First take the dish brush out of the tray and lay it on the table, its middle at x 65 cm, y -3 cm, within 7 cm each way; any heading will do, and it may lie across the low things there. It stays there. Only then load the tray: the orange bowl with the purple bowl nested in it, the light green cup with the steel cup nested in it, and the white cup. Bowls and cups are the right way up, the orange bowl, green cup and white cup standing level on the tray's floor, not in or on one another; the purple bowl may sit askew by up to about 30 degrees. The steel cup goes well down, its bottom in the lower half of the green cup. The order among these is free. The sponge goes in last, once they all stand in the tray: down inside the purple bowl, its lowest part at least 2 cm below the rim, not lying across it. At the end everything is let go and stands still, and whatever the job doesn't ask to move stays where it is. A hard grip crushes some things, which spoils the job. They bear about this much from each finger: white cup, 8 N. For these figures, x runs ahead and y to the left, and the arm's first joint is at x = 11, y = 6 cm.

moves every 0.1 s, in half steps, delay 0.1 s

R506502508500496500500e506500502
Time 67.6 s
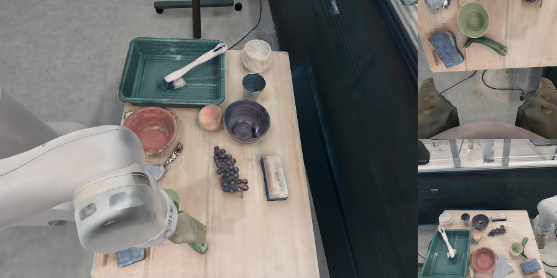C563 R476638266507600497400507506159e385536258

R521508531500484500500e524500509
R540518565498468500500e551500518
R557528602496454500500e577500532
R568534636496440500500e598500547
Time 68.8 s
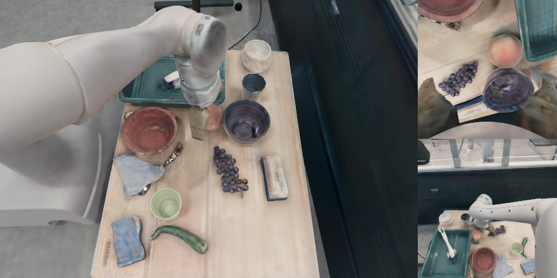C563 R499657351511599502471505404159e432535297

R455544706494414498500e561500648
R446538682494422498500e545500639
R445532656496432498500e530502623
R448526626496446498500e519502601
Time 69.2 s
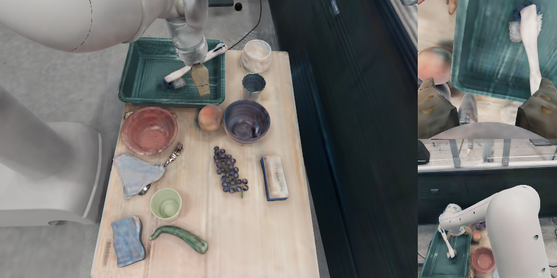C563 R489666393511599506534502406159e443535325

R457520589496460500500e511502578
R472514555498474500500e506500548
R487508520498490500500e503500522
R496504502
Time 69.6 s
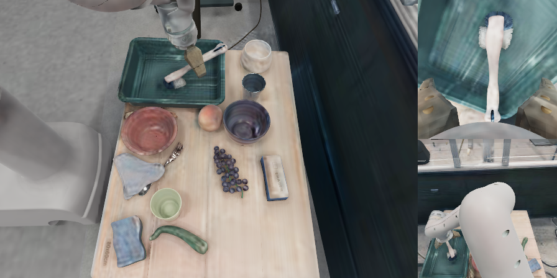C563 R484668405510599507551501414159e445535337

hold
hold
hold
R500508510500500500460
R503512522500500500460
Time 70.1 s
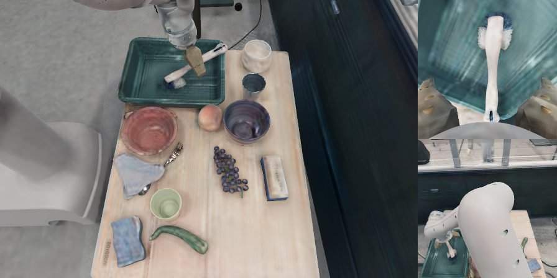C563 R484669405510599506551500414146e446536338

R503510526500500500460
R503518516500500500460
R502526506500502500460
R500530502500502500460
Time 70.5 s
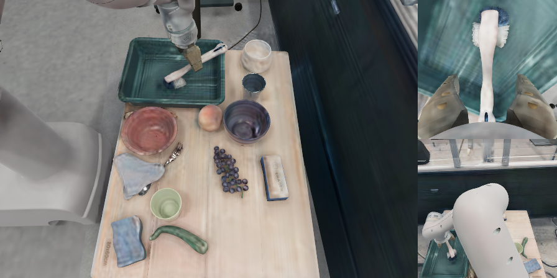C563 R484671409510599506551500414092e447538341

R500528502502500500471
R498528500500500500481
R498530498500502500492
R498532500
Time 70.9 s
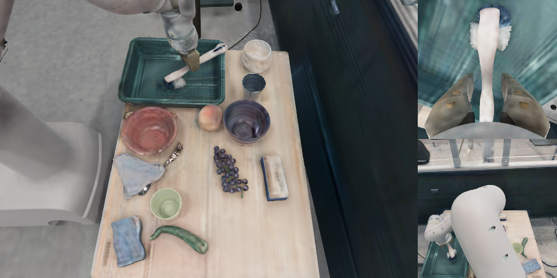C563 R484677409510599506551500414053e449541343

R498530498
R500524498
R500518500
R500510502500500502460
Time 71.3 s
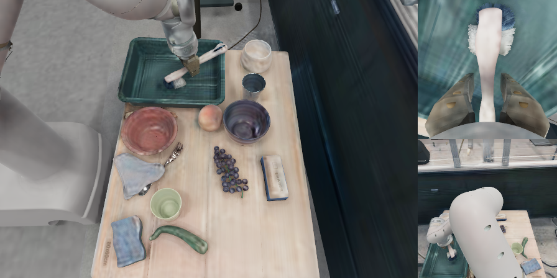C563 R484682408510599506551500414053e451543344

R500504502500500502460
R502500502500500500460
R500500500500500500475
R500500500500500500475
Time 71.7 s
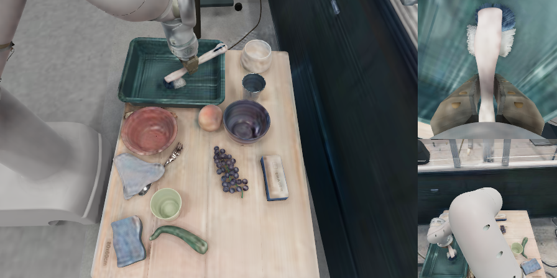C563 R484683409510599506551500414025e451544345

R500500500500500500475
R500486500
R500472500
R503440484
R505416466
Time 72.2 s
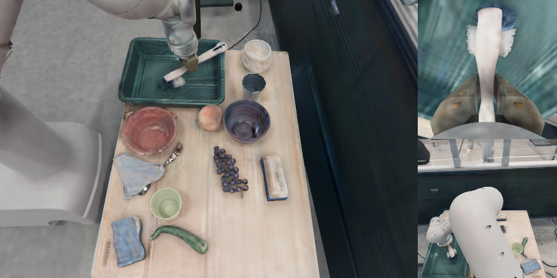C563 R483678408509599505552500414025e449541342

R508404454
R509404456
R507404456
R506404454
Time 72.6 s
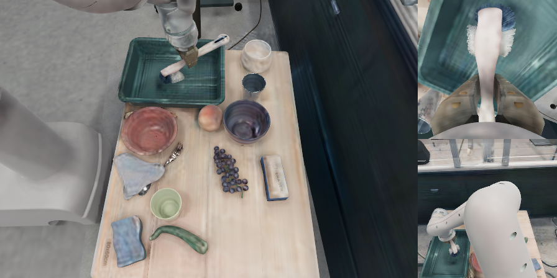C563 R484661398509599505552500414025e442532332

R505438472
R506474492
R498496502
R498496502
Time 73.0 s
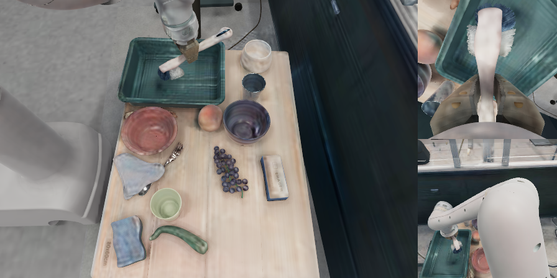C563 R485653395509599506551500414025e437527326

R498496502
R498496502
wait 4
R502502494500504500490e500500496
R505504482502516502490e500502488
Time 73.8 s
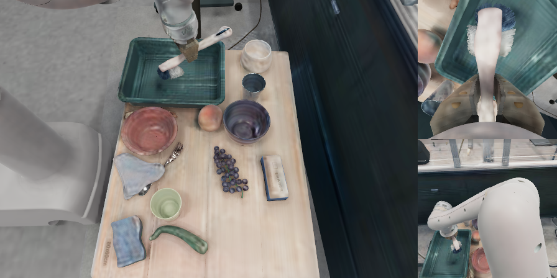C563 R485653395510599506551500414025e437527325

R511506464504530504490e499504476
R516510445506544506490e499506466
R522514429506558510490e499510456
R525516413506568512490e496512446
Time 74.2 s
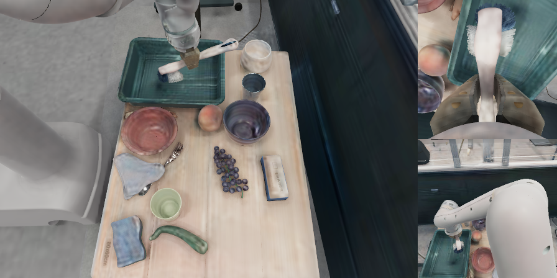C563 R487654386507599507523506403025e436528319

R525518397506576512490e492514438
R520518387508582512490e488514430
R518518383508586514490e484514426
R514518379508590514490e482516427
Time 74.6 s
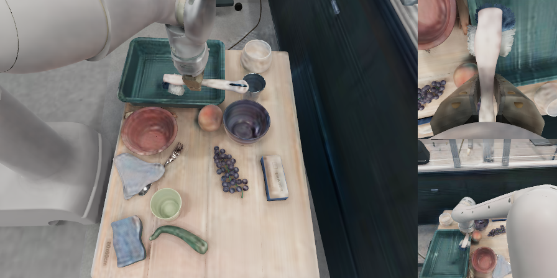C563 R491656368504599510474510404025e434530309

R510520380508590514490e478516427
R504518380509588516490e474518427
R500518386507584516490e474518431
R496518392506580514490e472516435
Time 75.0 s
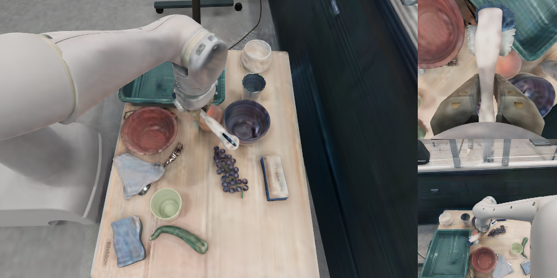C563 R492660344500599515417508445025e429533293

R491516404506572514490e470514441
R491512416506562512490e472512449
R492510430504552510490e477510459
R494510448502538506490e483508471
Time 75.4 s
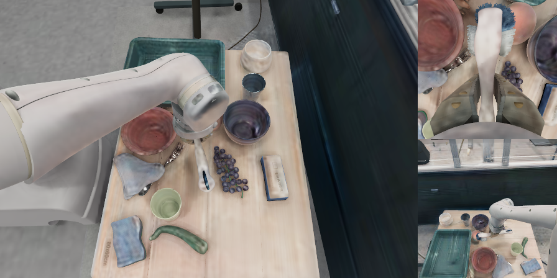C563 R490662328499598519401502487025e424535284

R497506468502522504490e489506482
R500504486502510502490e498504492
R502504496
R502504498
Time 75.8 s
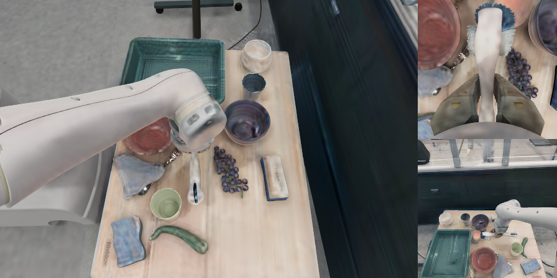C563 R489662324500598520400500496025e422536281

hold
hold
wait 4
R502510494
R502520486
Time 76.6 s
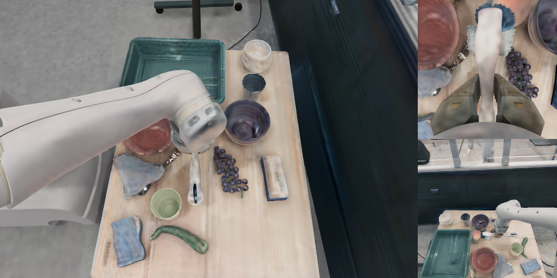C563 R490663323500598520400500497025e422537281

R499526482
R500528488
R500530496
R500530500
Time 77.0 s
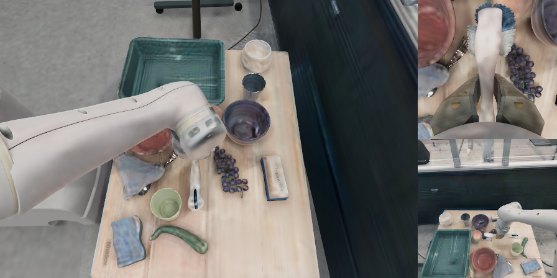C563 R490667321500598520400500498025e424539280

R498532500
R496532500
R496534500
R496526502
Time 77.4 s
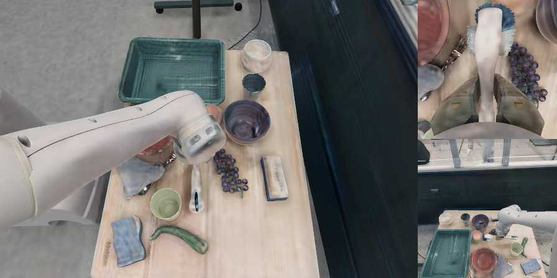C563 R490674321500598520400501498025e426542280

R496526502
R498530502
R498534500
R496534502
